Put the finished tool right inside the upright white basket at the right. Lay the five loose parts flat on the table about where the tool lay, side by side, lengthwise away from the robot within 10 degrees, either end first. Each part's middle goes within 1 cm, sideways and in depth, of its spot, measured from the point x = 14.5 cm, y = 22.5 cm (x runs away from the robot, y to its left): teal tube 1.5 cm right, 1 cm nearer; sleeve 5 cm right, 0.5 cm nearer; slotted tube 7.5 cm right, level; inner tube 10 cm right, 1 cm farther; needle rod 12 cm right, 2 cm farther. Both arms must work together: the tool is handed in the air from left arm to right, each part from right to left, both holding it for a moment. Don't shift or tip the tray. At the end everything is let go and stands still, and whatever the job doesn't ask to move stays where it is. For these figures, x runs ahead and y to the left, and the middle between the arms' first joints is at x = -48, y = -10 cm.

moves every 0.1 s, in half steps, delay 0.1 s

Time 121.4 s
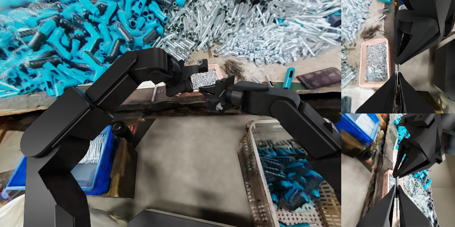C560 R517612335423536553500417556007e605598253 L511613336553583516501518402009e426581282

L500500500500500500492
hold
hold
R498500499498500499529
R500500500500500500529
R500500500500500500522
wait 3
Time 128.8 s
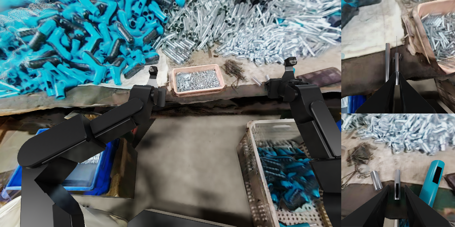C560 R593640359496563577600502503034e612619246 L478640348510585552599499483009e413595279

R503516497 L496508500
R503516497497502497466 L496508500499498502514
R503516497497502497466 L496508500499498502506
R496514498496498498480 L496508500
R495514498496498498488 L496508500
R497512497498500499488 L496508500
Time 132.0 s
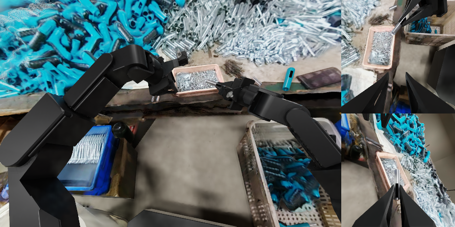C560 R530615340440536571530427562013e610610249 L498609336551584518512514402037e417581279

R428472474520468480490 L537452497508530497500e549460507
R444476479516476483490 L535480505510522502500
R460478486514484489490e485486513 L538502508504514500500
R475480488510488492490e490492507 L532514506504510502500
R484482491506492496490 L522510505
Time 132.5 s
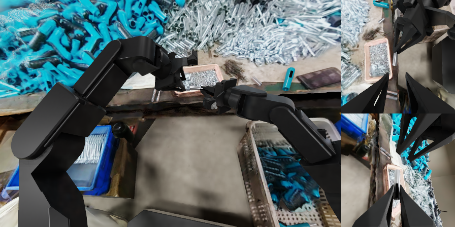C560 R519614337431537562508419558013e606606253 L506608336554583511493518402037e425578281

R493480497505498498490 L517506501501504498500
R499480497 L519500502
R497478497 L522504501503504499500
R497478497 L522500499
R497478497 L520496500503504499500
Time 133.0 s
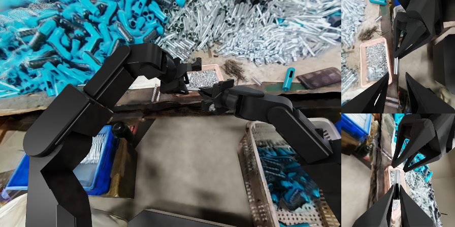C560 R518614336431537562508419558013e605606254 L508613337554583510491517402037e428581283

R497480497 L515488500
R497486497 L515490500
R499496497 L517492501503504499500
L520496500
L517490501
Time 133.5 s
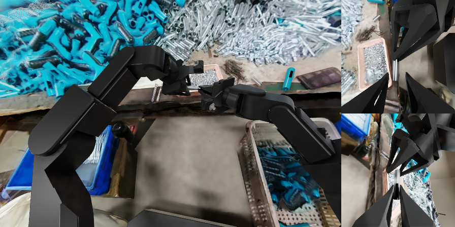C560 R517612336431536562507418556013e605605254 L510616337554584509489517402037e430582283

L512484499
L509480500
L509480500
L509480500
L509480500
L509480500
L507484499
L504486500
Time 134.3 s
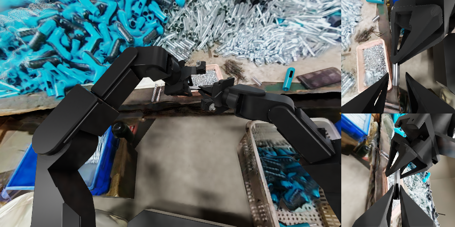C560 R517612336431536562507417556013e605605254 L511615337554584509489517402037e431582284

L502488501
L502494501
hold
hold
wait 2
L500500500500500500463
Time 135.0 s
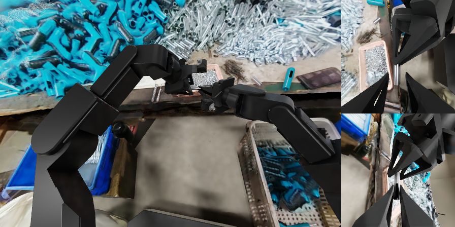C560 R517612336431536562507417556013e605605254 L511614337554583509489518402037e431581284

L500500500500500500463
L500500500500500500478
L500500500500500500488
L500500500500500500488
L500500500500500500488
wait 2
R500500500500500500536
R500500500500500500536
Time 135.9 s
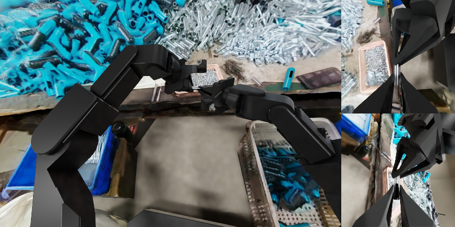C560 R517612336431536562507417556019e605605254 L511614337554583509489518402013e431581284

R500500500500500500528
R500500500500500500508
hold
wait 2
R515492487
R529484474
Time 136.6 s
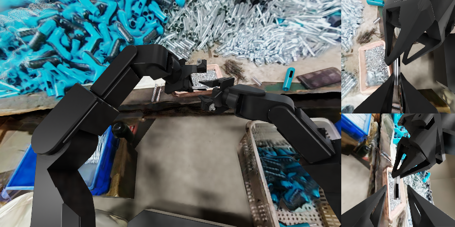C560 R518612335431537562506417556046e607605252 L511614337554583509489518402013e431581284

R555478475499510508500 L488498501
R571476480496518514500 L477496503
R552488482495512511500 L472494505
R545514498492518512500 L456492509499488497490
R544518514490528517500 L436494515499478497490
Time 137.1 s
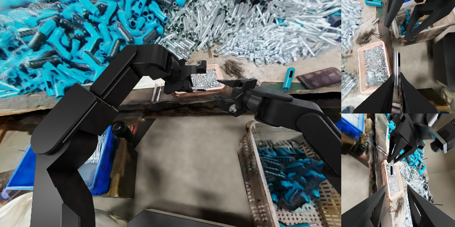C560 R531606332438533571520419555046e615607245 L509613338555583510491518402013e429581283

R552522515486530520500 L434502510498474499490
R559518516488530521500 L454504503496472498490
R556516517488530521500 L471508496496476498490
R554518516488530521500 L469512495496474498490
R554518516489530519500e503542488 L461516500496472500490
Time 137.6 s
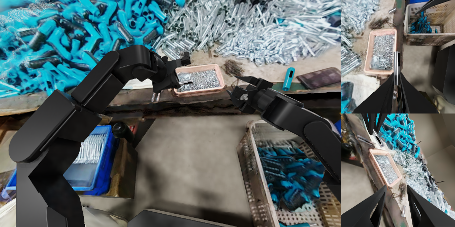C560 R546609338455530584550430551046e618614242 L499612342553582523519515403013e418582279

R555520514488530521500e502542490 L459520499496474500490
R553518518489530524500 L462520500496472500490e462522487
R549518518488528521500 L463524499495474502490e466522489
R551518519488530521500 L469524497495474498490
R553520520488530521500 L463524499495472498490
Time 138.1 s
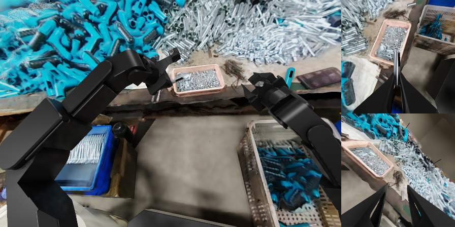C560 R561610342477531592574444537046e618620240 L492613344546582534545512411013e411584277

R549524522487530523500 L461522498494474499490
R548526524486530522500 L462524500494472499490
R546528525486530522500 L464524501496472500490
R547526526487532523500 L463526499496474500490
R549528527487532523500 L462528500494472499490
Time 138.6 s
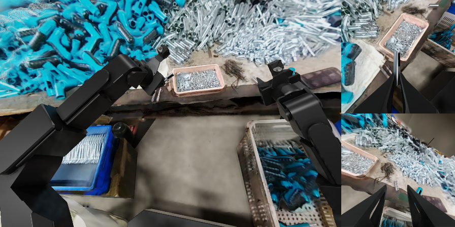C560 R575611347498536593591461517046e616623241 L485614346538581544567508426013e407585275

R549530527486530522500 L461530500493470501490
R552528526486532520500 L462530500493472501490
R556524528488532521500e472514522 L463530499493474501490
R551522528488532521500e469510525 L460532501493470501490
R551522528489534524500 L458534501493470501490
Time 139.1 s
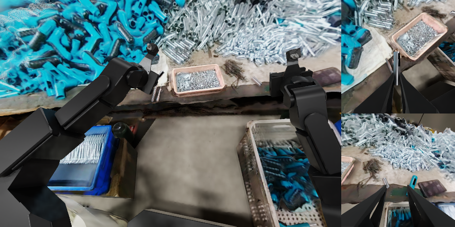C560 R589615352517545587597479492046e611624245 L477615348528582550585503448013e406585274

R551522528488532521500 L461534500493472501490
R554512527488532521500 L460532501492472503490
R556510526488534521500 L460532501492472503490
R556516526488534521500 L463530503493470501490
R548526524489530519500 L471544500495476502490
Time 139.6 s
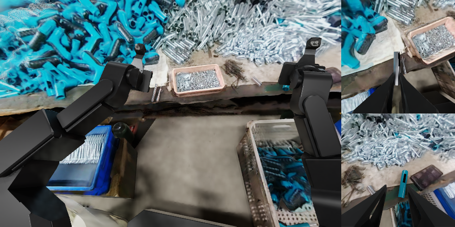C560 R603617357532557576594494465046e605621251 L469618350515584553597499474013e406586274

R542532519490526517500 L479558497495484502490
R535532516489522515500 L483568494492488503490
R517522510492512507500 L488550492494494504490
R503522508496504505500 L494534493
R498528505 L496530494
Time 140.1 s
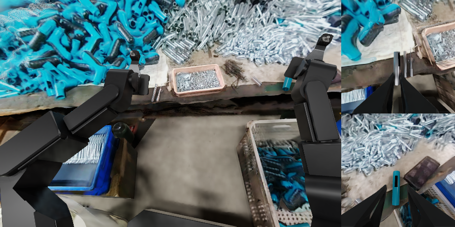C560 R611621359538563568588499452046e601617255 L466624351510584553599499484013e406589275

R494536504 L494536493
R492536503498502504500 L494536493e496504498
R492542503 L494532493e496502498
R489542504494500504500 L493530492
R489538504496500505500 L494522495
